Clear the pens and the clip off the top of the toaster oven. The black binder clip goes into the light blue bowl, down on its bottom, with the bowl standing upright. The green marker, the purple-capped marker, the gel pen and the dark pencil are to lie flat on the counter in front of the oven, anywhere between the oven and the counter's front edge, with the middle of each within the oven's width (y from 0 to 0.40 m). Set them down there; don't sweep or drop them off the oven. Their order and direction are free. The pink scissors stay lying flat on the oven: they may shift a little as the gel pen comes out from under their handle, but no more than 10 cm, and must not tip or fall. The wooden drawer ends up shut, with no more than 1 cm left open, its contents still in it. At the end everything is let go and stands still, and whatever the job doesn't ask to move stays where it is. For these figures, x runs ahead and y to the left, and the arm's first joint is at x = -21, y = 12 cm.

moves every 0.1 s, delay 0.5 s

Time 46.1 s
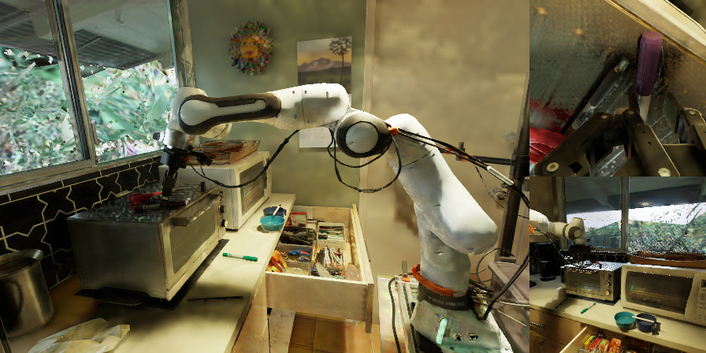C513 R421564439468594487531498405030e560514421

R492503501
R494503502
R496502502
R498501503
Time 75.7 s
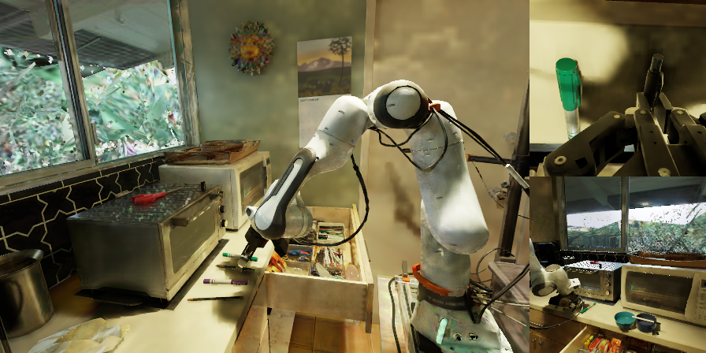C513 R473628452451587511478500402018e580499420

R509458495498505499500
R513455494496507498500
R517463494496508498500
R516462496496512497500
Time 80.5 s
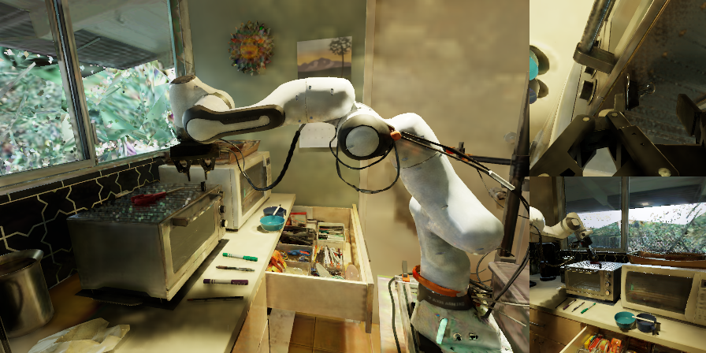C513 R440554477492589545402500482053e560513417

R500515509
R499520512
R497522512
R496518509
R495515507
R495513506
R496512506
R496512507
R496512507
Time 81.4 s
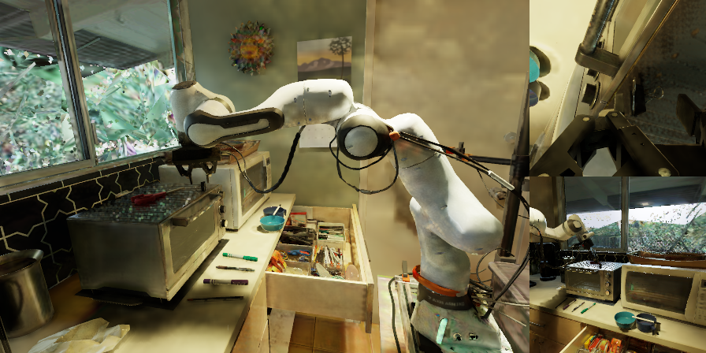C513 R441558480493589544401501483053e560513418

R496513507
R495511506
R496508504
R496506503
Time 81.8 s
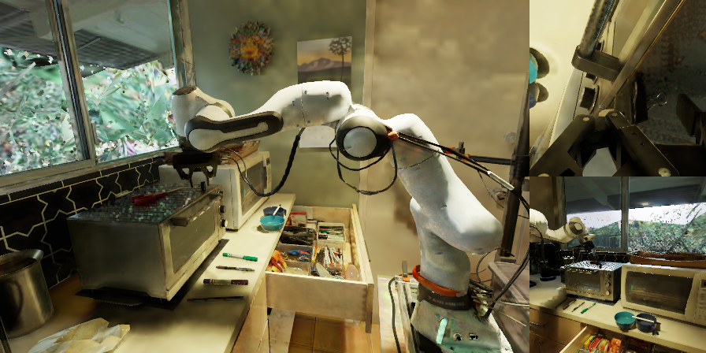C513 R440561481493589544401501483053e560513418

R496504502
R496504502
R496504502
R497503502
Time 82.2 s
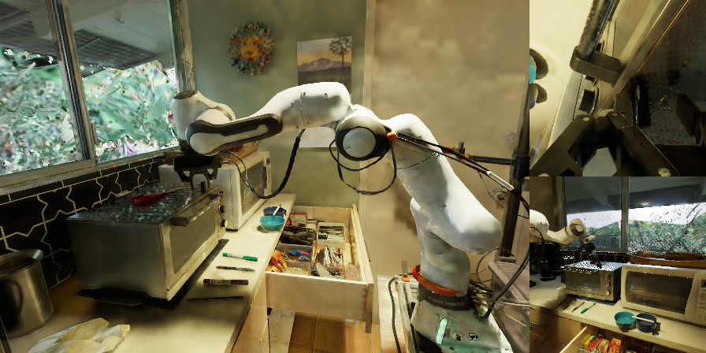C513 R440563482493589544401501483053e560514419

R499502502
hold
hold
hold
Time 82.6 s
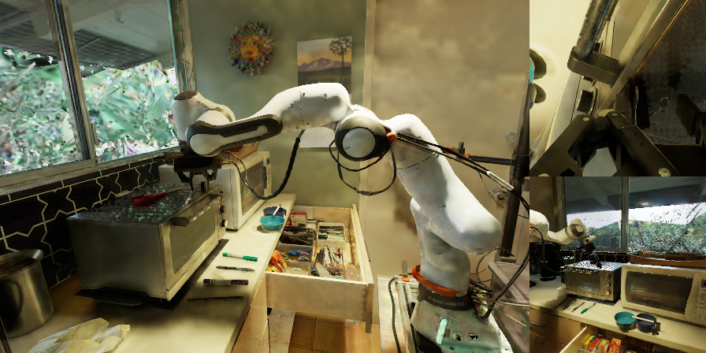C513 R440564482493589544402501483053e560514419

hold
hold
hold
hold
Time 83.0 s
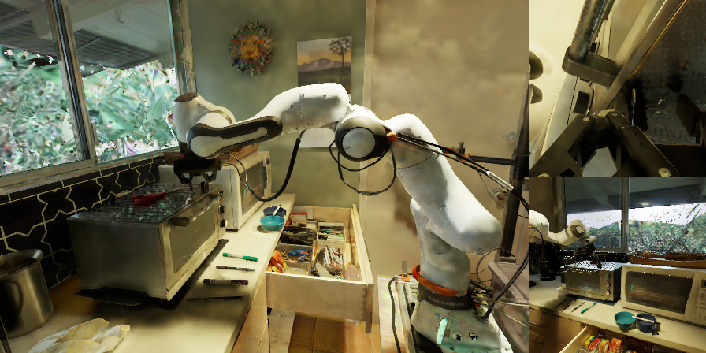C513 R439565483492589545402500482053e560514419

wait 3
R501499499500500500460
R501499499500500500460
R501499499500500500460
R501499499500500500460
R501500499500500500467
R501500499500500500468
R503492498500500500468
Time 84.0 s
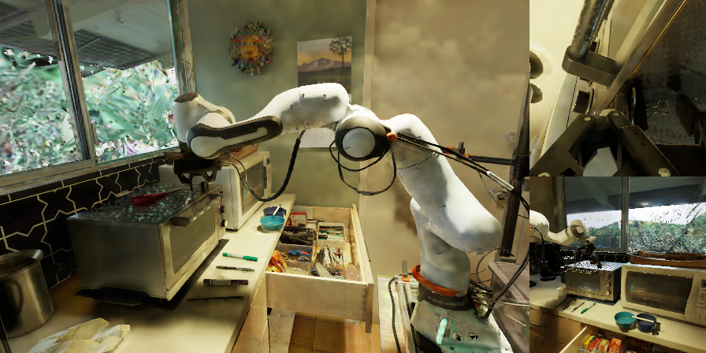C513 R439565483492589545402500482047e560514419

R505484497500500500468
R512471494
R519461492
R518468492
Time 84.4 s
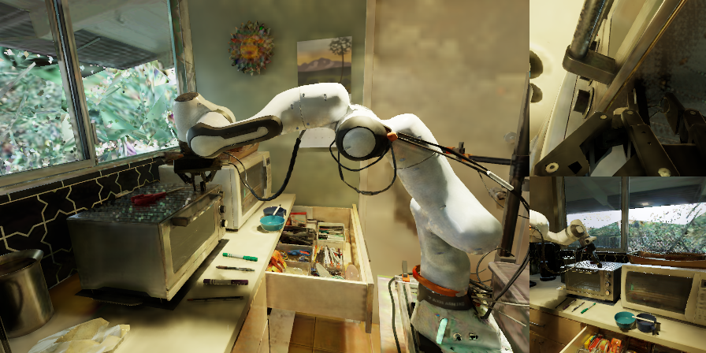C513 R439564483492589545402500482031e560513419

R514480494
R509493496
R506502499499500497490
R504505500499500497490
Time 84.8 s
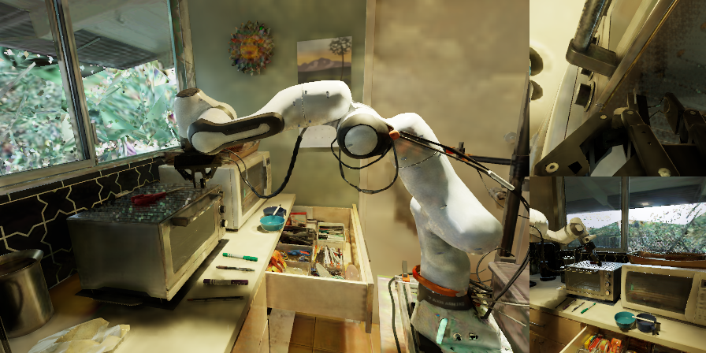C513 R440560483490589545402498482031e561512418

R503504499500500497490
R502501500
R500500500
hold
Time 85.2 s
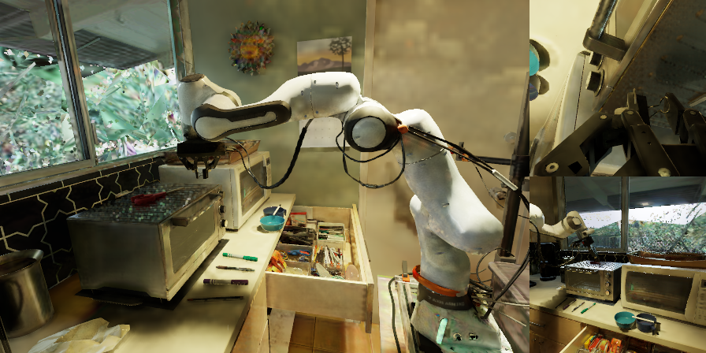C513 R443552481489589545402497483031e565509418

R498499501
R498499501
R498499501
R498499501
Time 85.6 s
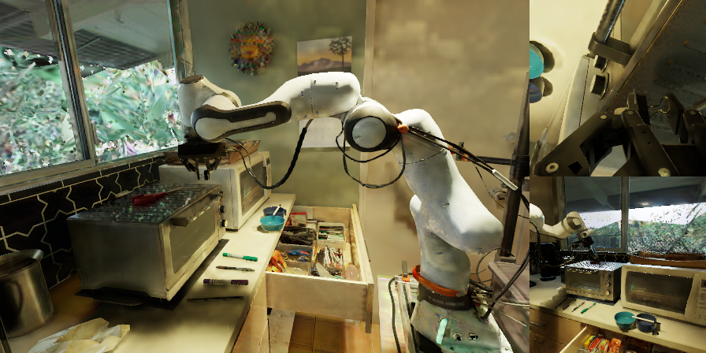C513 R444553481491589545401499483031e565509418

R498499502
R498499501
R498500501
hold
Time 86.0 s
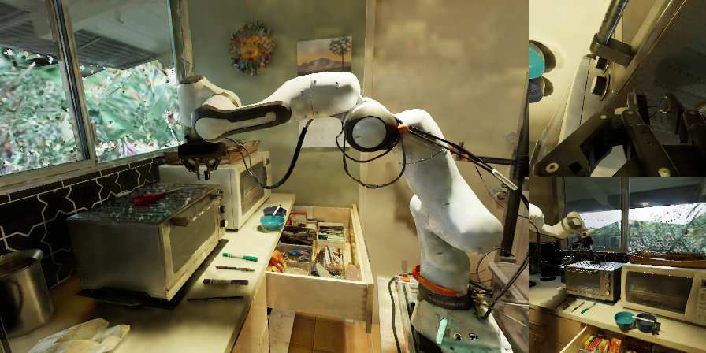C513 R444553481492589545402500483031e565509418

hold
hold
hold
hold
R515501505499498500490
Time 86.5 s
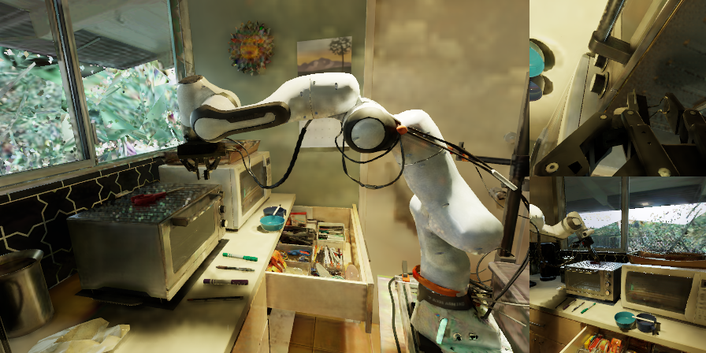C513 R444553481492589545402500483031e564509418

R529502510499497500490
R533502511499496500490
R540504513499495501490
R545507513498494502490
R550511513498493502490
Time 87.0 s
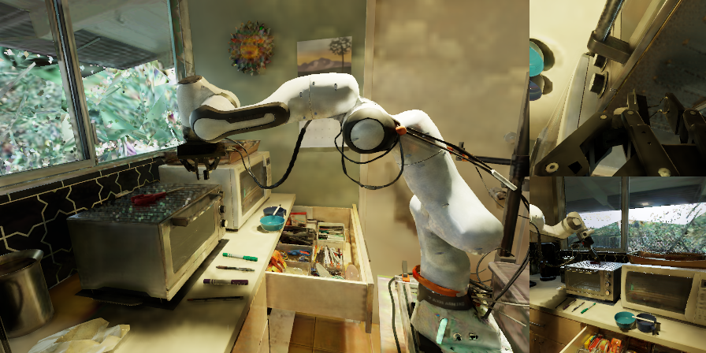C513 R444553481492589545402500483031e564509418

R551516515498493502490
R551520515498492502490
R549522514498492503490
R546526515498492503490
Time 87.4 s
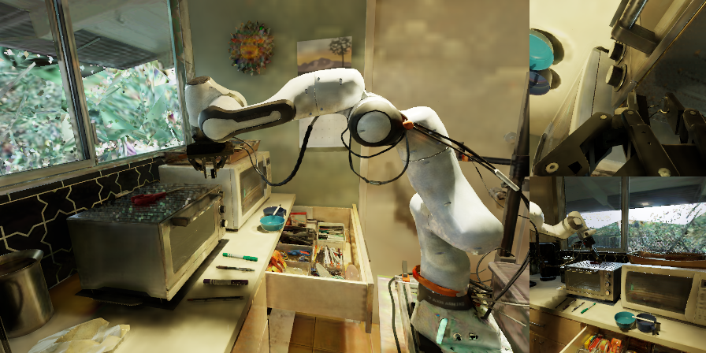C513 R451553487493588546402502481031e569505418

R543527515498492503490
R541529516498492503490
R530521507498493503490
R528522508499493503490
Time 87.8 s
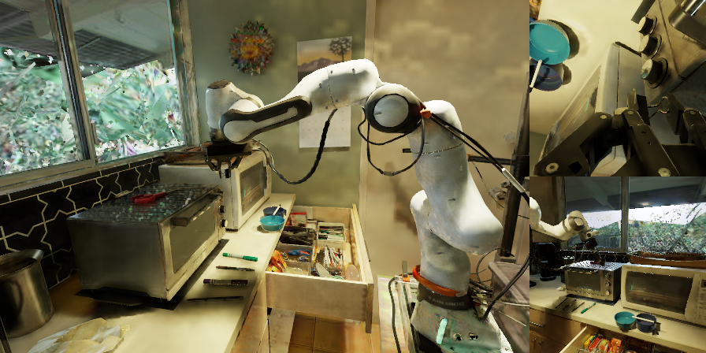C513 R463556495491589546403503477031e580499419

R527523509499493503490
R529527514499493503490
R524521509499494503490
R524521510499494503490
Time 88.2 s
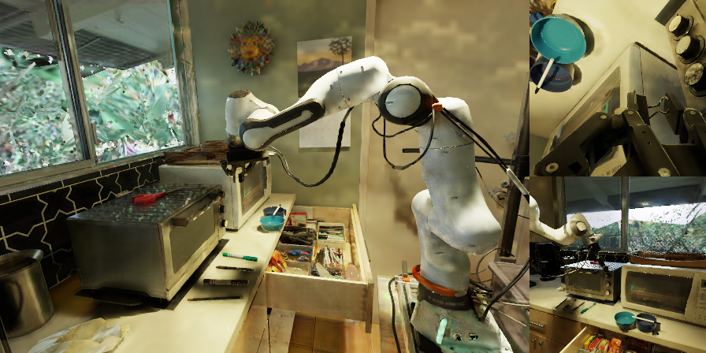C513 R474563503489589544404503472031e588495421

R525522510499493503490
R528525514499493504490
R522520508498495504490
R523521509498495504490
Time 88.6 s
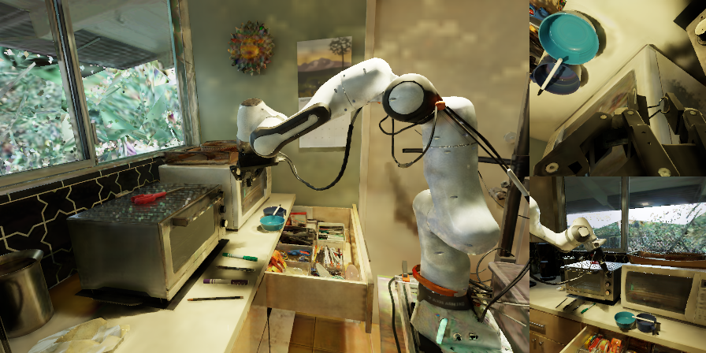C513 R481570509488589544406503467031e592494422

R523522508497494504490
R526526511497493504490
R520520506497495505490
R520523508498495505490
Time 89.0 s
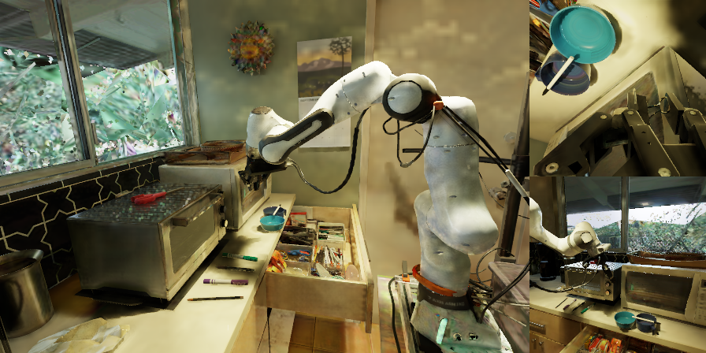C513 R488576516486589544407504463031e594494423

R519525509498494505490
R521530513498494504490
R520538515498494504490
R515541514499495504490
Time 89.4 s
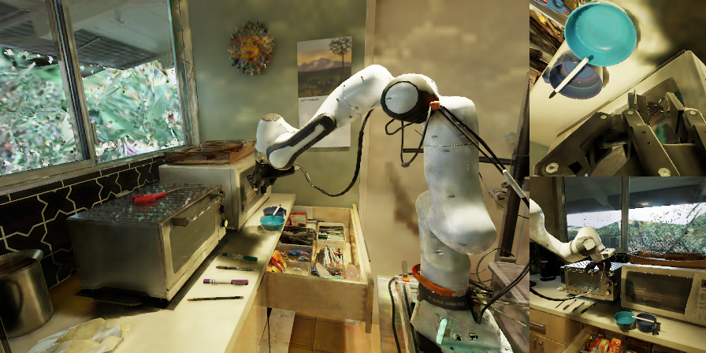C513 R495582523485589543409504459031e595493425

R510541510499496504490
R506536506500496503490
R501530502500497503490
R498524499500498504490
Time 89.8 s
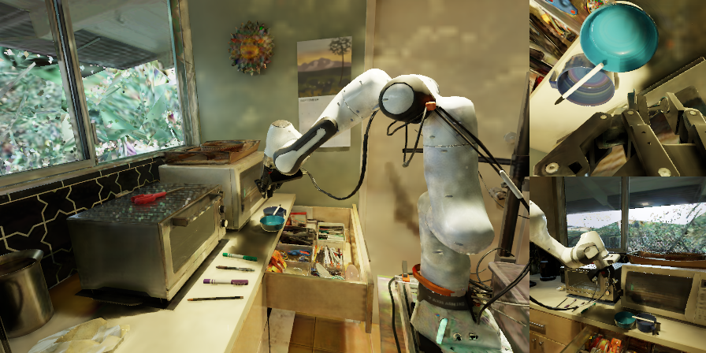C513 R501589528482589541411503455031e595494427

R497520496499498504490
R497516495499498504490
R498514495499499504490
R498512495499499504490
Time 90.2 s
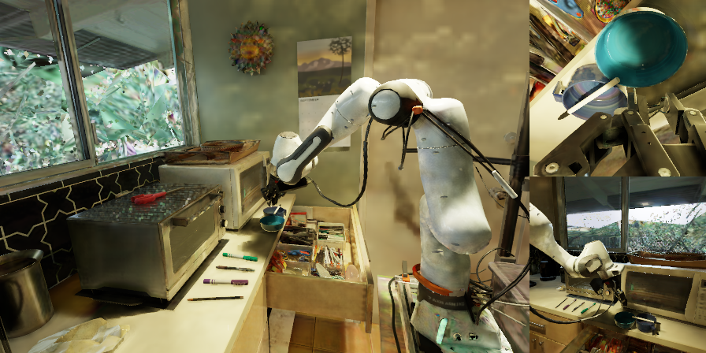C513 R505600534481590540413503451031e591496429

R498512495499499504490
R498512495500499504490
R498510495500500504490
R498507494500500504490
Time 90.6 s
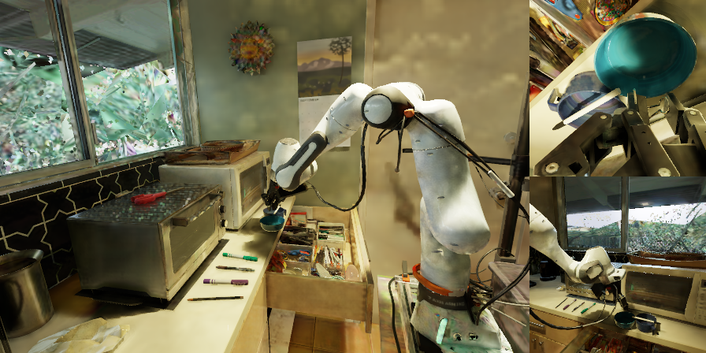C513 R505605535480590539414503449031e587498431

R499505494499500504490
R499503493499500504490
R499502494499500504490
R499501494500500504490
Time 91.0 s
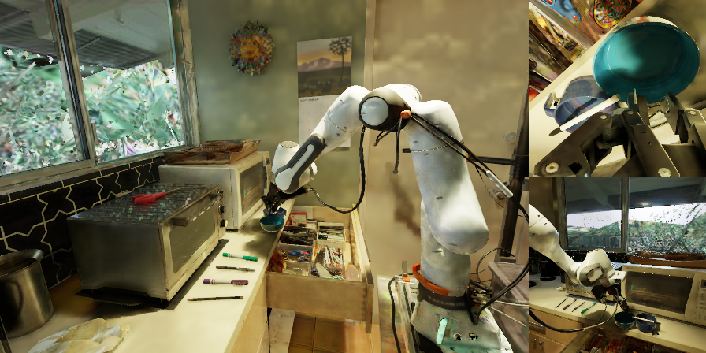C513 R505608535480590539414503448031e586499432

R500501494500500504490
R501501494
R502499495
R502497496
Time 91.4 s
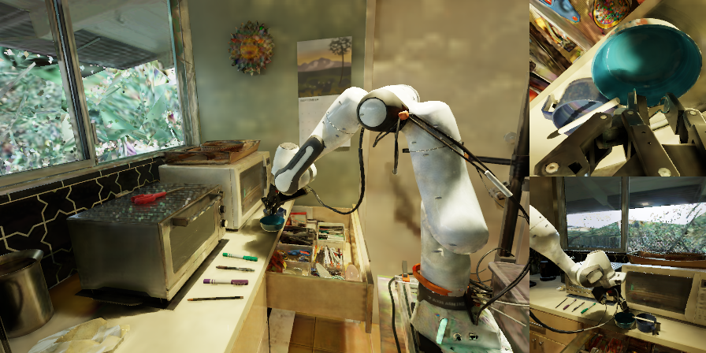C513 R504609535479590539415503448031e585499432

R501496497
R501496498
R501498499
hold
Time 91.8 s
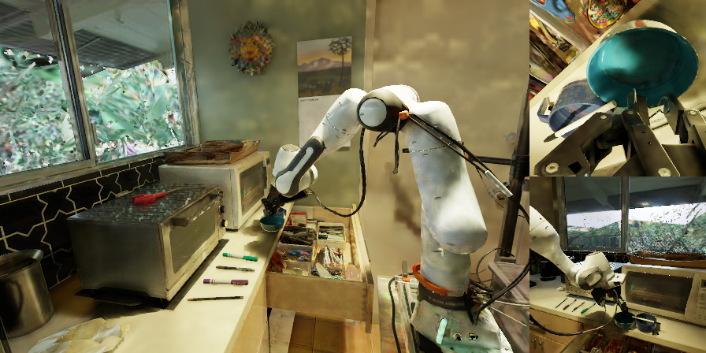C513 R504611534477589539414500448031e585499433

hold
hold
hold
R499513502
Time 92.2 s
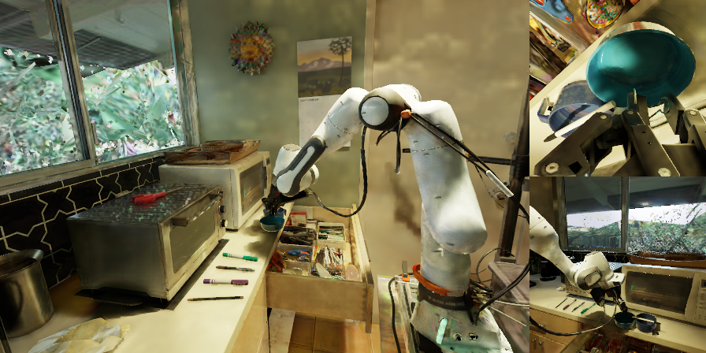C513 R504610534476589539415499448031e586498432

R498523504
R497530506
R496532508
R496526509
R495522509
R494517508
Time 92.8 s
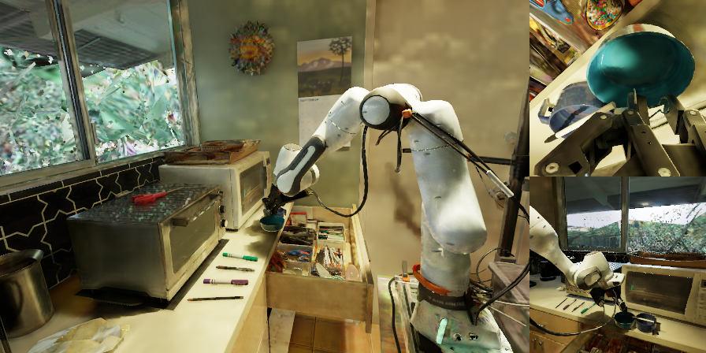C513 R505610533476589538415499448031e586499432

R494515508
R494513508
R494513509
R494513509
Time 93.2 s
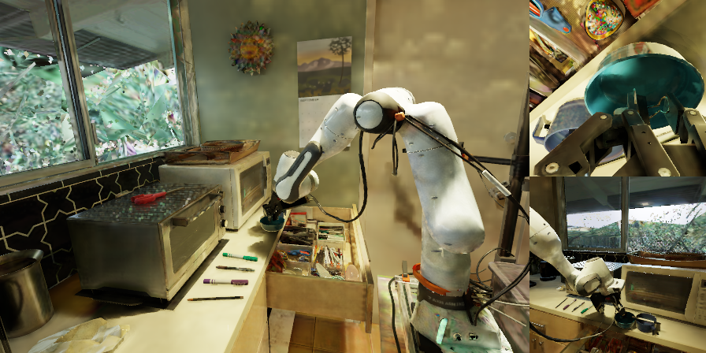C513 R505618533476589538415499448031e583501434

R493514509
R493512509
R493509509
R493506509
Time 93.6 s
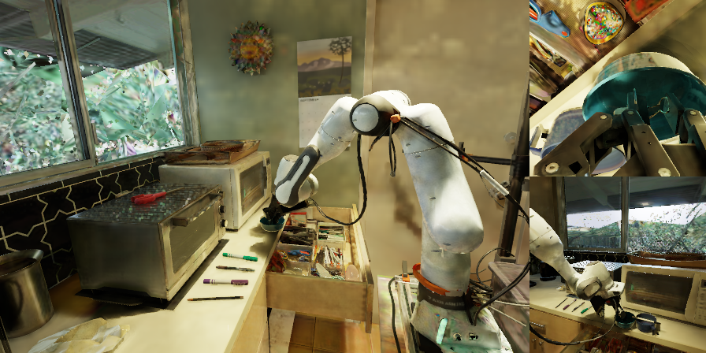C513 R505621533476589538415499448031e581502436

R493504509
R493503508
R494503507
R496503505
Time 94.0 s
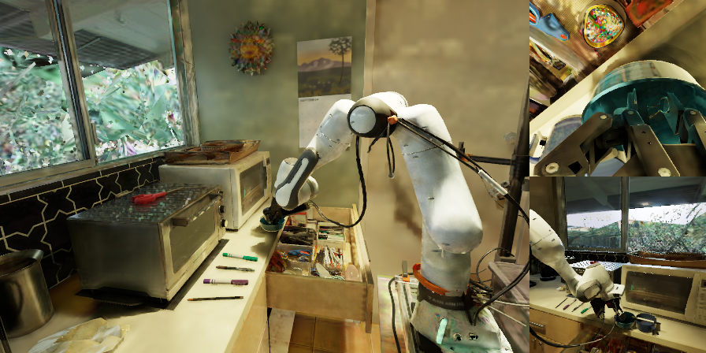C513 R505624533476590538415499448031e580503437

R498502503
hold
hold
R501498499
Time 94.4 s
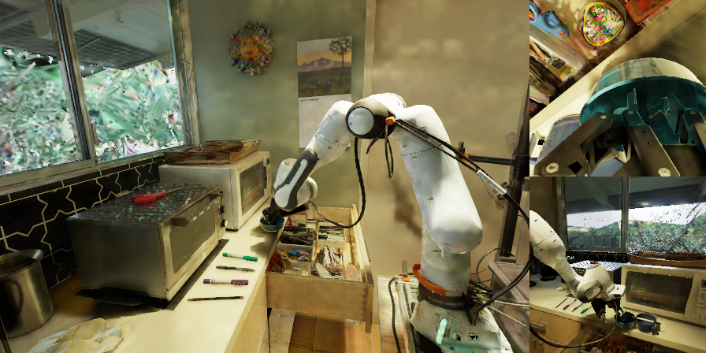C513 R504625534476589538415499448031e579504437

R501498499
R501499499
R501499498
R501499498
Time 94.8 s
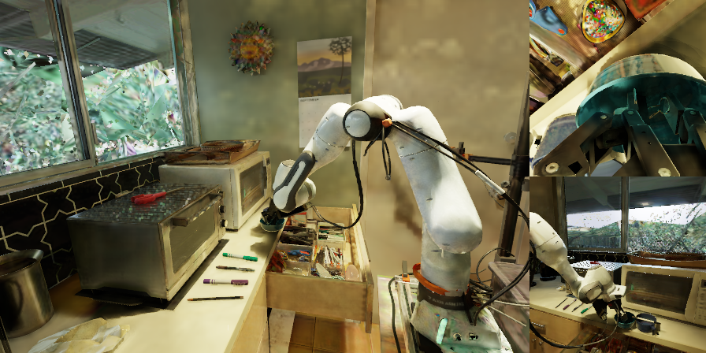C513 R503626535476589539415500448031e578505438

R501499498
R501499498
R501499498
R501499498499500500514
R501498498499500500515
R501498498499500500515
R501498498499500500509
R504489494
R507480489
R513465483
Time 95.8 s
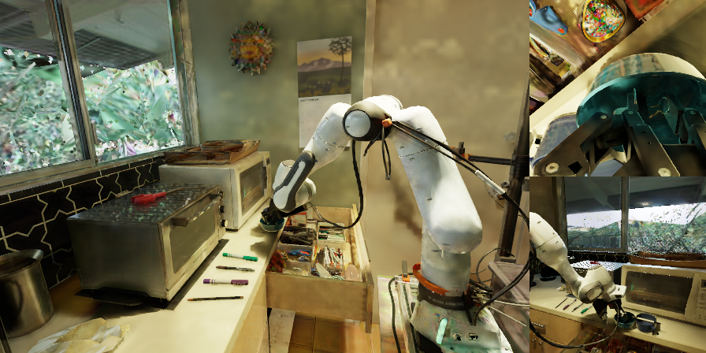C513 R503626536476589539415500448033e578505438

R519453477
R529447477
R538446479
R533464483
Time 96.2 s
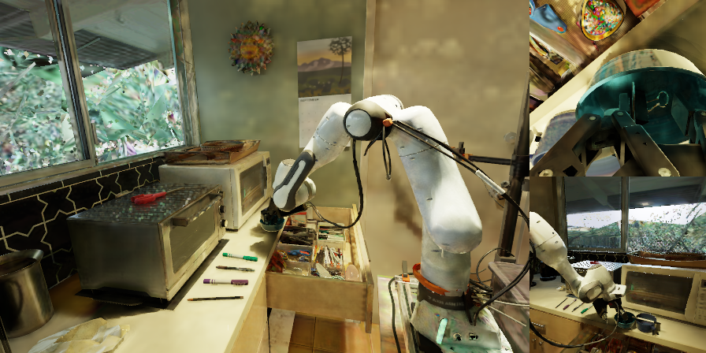C513 R503624536475589539414499448045e579504437

R525481487
R514496490
R506504493
R503506496500501497500
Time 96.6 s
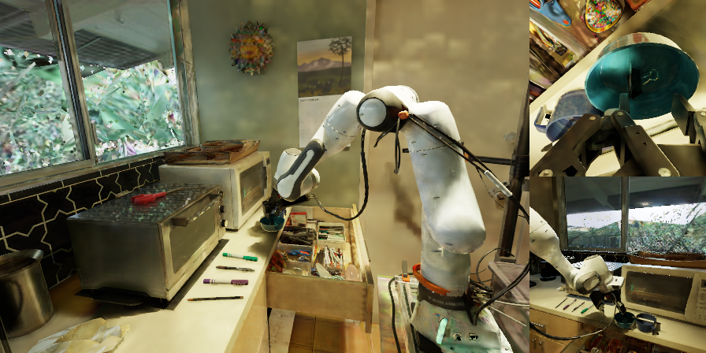C513 R506611532475588539415499447045e587499433

R502505498500501497500
R502503500
R502502502
R501501503
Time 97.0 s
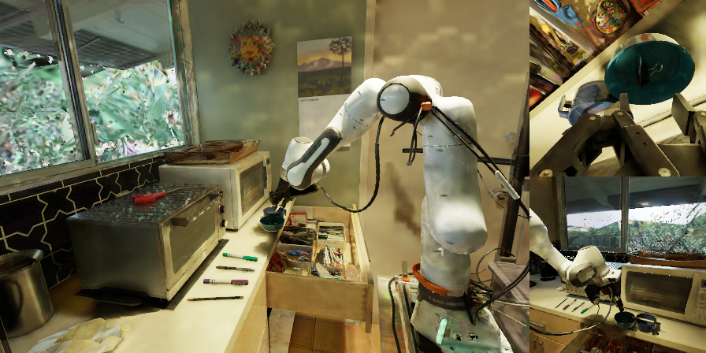C513 R512603530474589538415498447045e597494428

R500500503
R499500502
R498500502
R498500502
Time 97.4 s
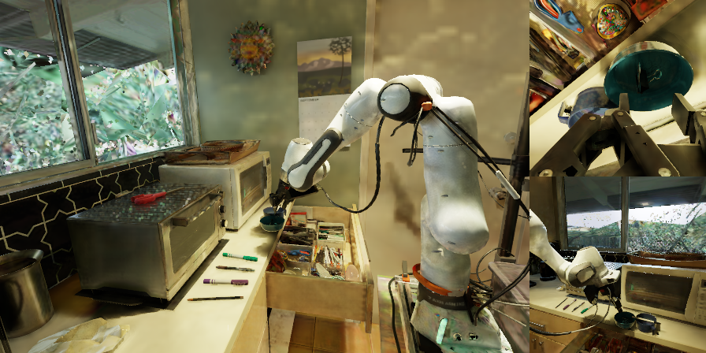C513 R513604528476589538415499448045e597494428

R498500502
R498500502
R499500502
hold
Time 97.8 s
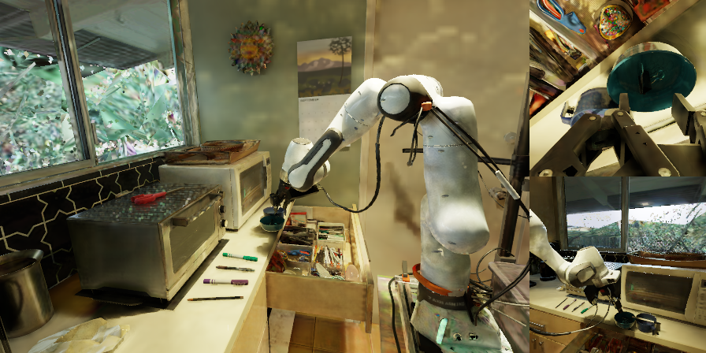C513 R513604528476589538415500448045e597494428

hold
hold
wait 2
R515502501499498500500
R529505502499495499500
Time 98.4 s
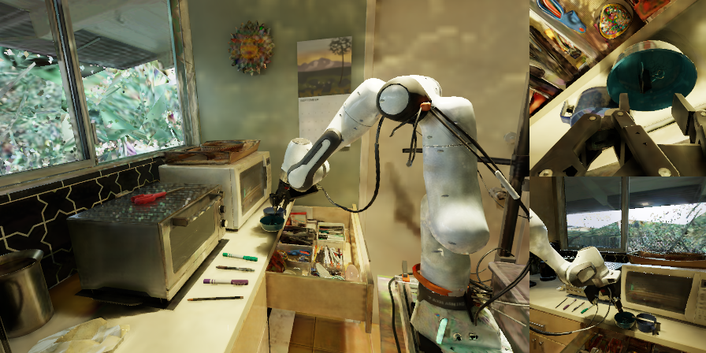C513 R513604529477589538415500448045e596494428

R540507503498493498500
R549508501498491498500
R552506498497490499500
R553504495497489500500
R542501493498491501500
R541501492498491500500
R542502491498490500500
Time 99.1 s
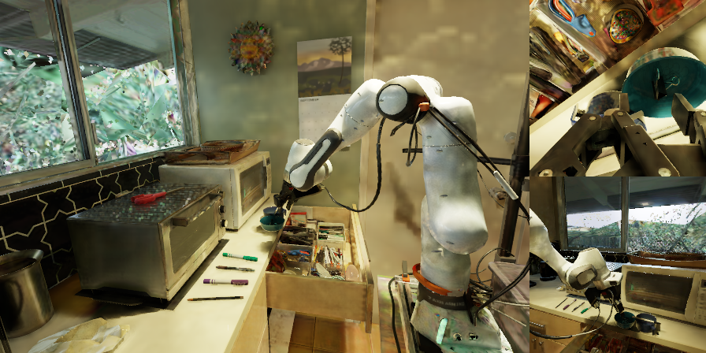C513 R519607531478590537416502446045e597494429

R547504492497489500500
R540503493498491500500
R542503493498491500500
R543503493498490500500
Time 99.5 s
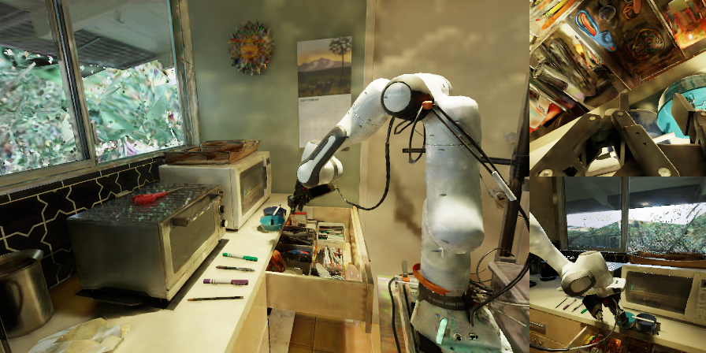C513 R533609534478592533420503440045e602493429

R547504493497489500500
R539503493498491501500
R540502494498491501500
R540503494498491501500
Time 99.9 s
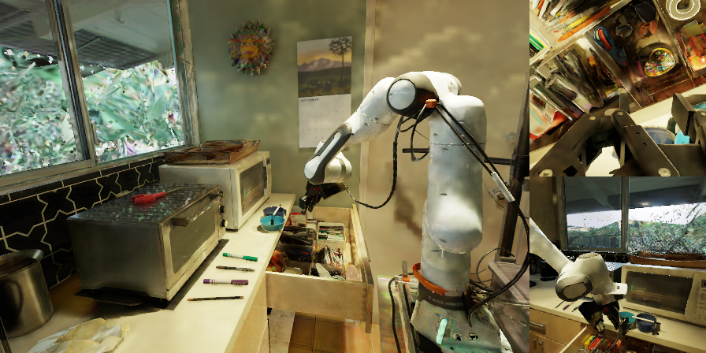C513 R545611534478593530425503434045e606492428

R545505494498490501500
R538503494499491501500
R539504495499491501500
R539504495498491501500
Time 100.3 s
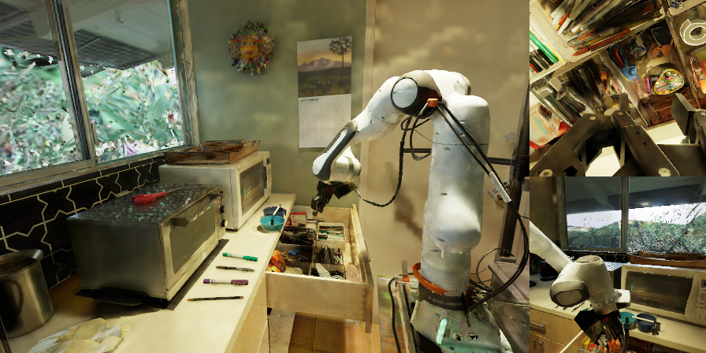C513 R558613535478594525431504428045e610491428

R543505495498490501500
R536503496499492501500
R537503497499491501500
R538504498499491501500
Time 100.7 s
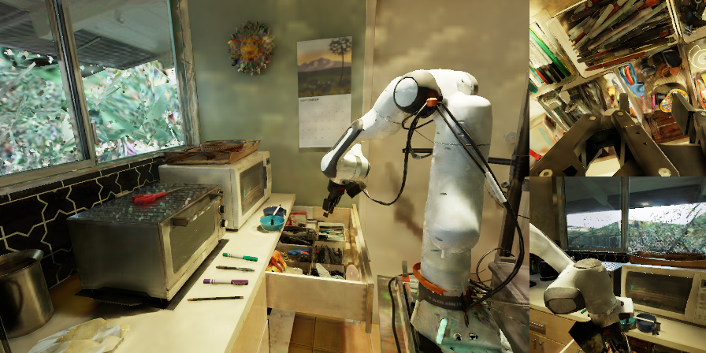C513 R570615536479595522436503423045e613491428

R542505499498490501500
R536504501499492501500
R538505503499492500500
R539508504499491499500
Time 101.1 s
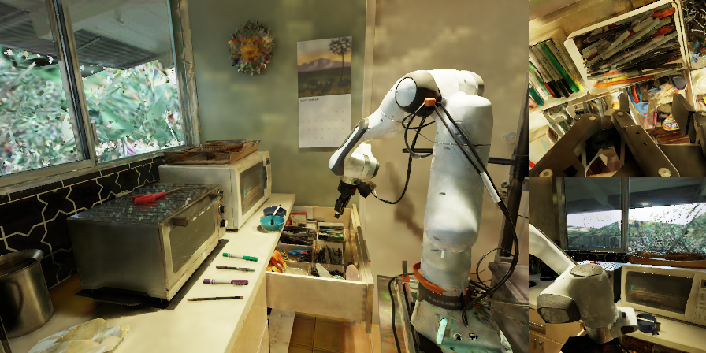C513 R582618536480596518443503418045e615491429

R544510505499490499500
R537510505499492499500
R537515506499492499500
R536521505499492498500
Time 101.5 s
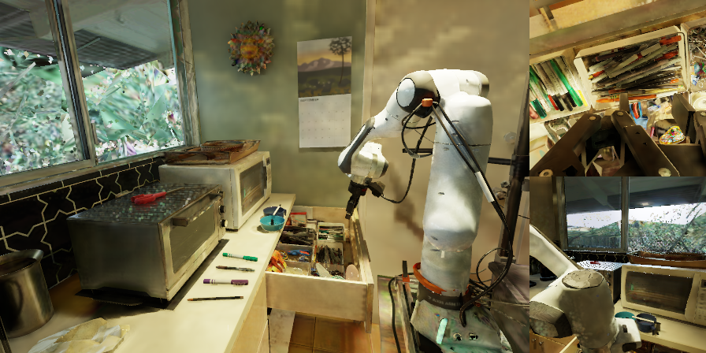C513 R594619535479597514449501414045e616491429

R539527506499491498500
R532524505499493497500
R529530505499495498500
R524536505500497499500
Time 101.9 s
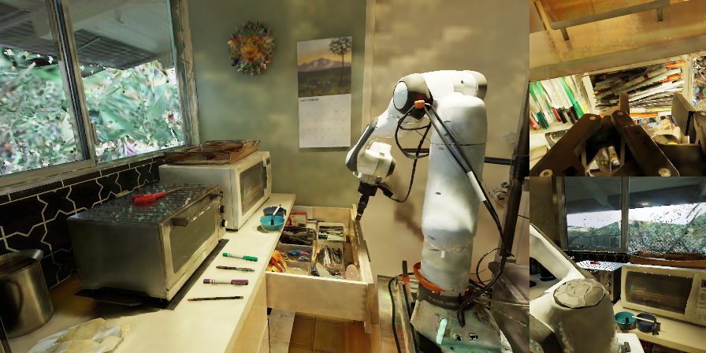C513 R605621536479597510456500410045e615492432

R520538505
R517545504
R513549505
R509544505
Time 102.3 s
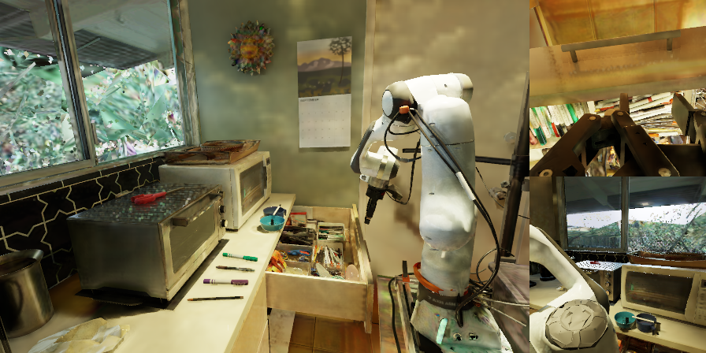C513 R615627536480598507462499407045e610494438

R504536507
R499528509503499499500
R492517510504500500500
R489510511504500500500
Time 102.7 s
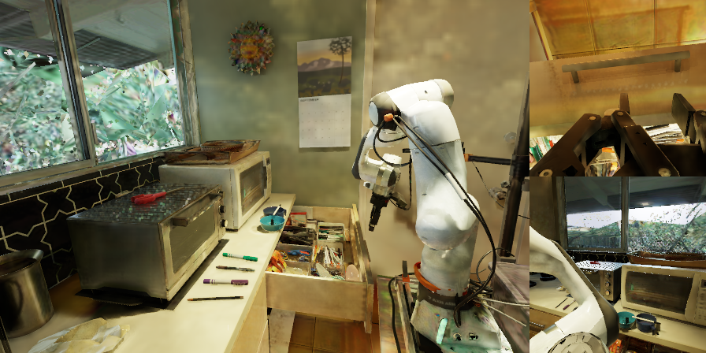C513 R620637536480598506464498407045e604498446

R488505510504500501500
R488502510504500501500
R487502510504501501500
R485502510504501501500
